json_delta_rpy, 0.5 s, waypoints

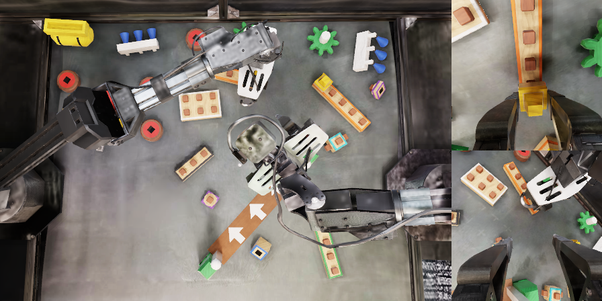R 117 -87 184, 66 21 -72, 62 -69 37, 45. L 263 -75 46, 7 -2 -100, 96 -26 8, 30. Camera -6 -8 861, 12 1 -99, 0 -100 -1

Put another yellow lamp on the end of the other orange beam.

{"right": {"position": {"x": 0.1, "y": 0.0, "z": -0.1}, "grip": 0.71}, "left": {"position": {"x": 1.2, "y": 2.2, "z": -4.1}, "rotation": {"roll": 0.6, "pitch": -0.5, "yaw": 1.0}, "grip": 0.00}}
